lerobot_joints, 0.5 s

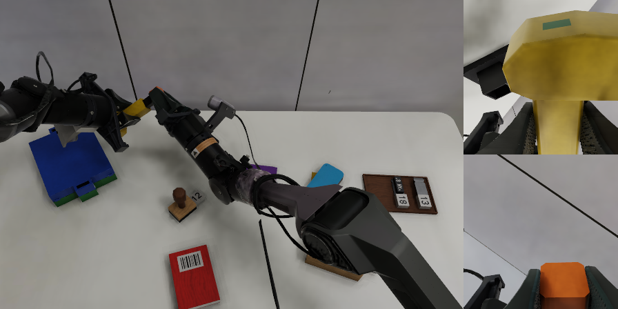R joints 42 157 -116 1 -54 53, 535 150 159, 75 61 26, 52 -29 -80, 26. L joints 1 116 -80 -54 33 -71, 515 217 130, 56 -45 -70, 81 46 35, 26. Camera -2 20 688, 59 -1 -80, -2 -100 0
{"right_j1.pos": 41.5, "right_j2.pos": 157.1, "right_j3.pos": -115.7, "right_j4.pos": 1.2, "right_j5.pos": -53.7, "right_j6.pos": 53.1, "right_grip.pos": 25, "left_j1.pos": 1.5, "left_j2.pos": 116.3, "left_j3.pos": -80.4, "left_j4.pos": -53.7, "left_j5.pos": 32.5, "left_j6.pos": -71.0, "left_grip.pos": 26}

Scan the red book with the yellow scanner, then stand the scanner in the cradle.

{"right_j1.pos": 41.5, "right_j2.pos": 157.1, "right_j3.pos": -116.3, "right_j4.pos": 1.5, "right_j5.pos": -52.3, "right_j6.pos": 52.9, "right_grip.pos": 0, "left_j1.pos": 1.5, "left_j2.pos": 116.3, "left_j3.pos": -80.4, "left_j4.pos": -53.7, "left_j5.pos": 32.5, "left_j6.pos": -71.0, "left_grip.pos": 0}
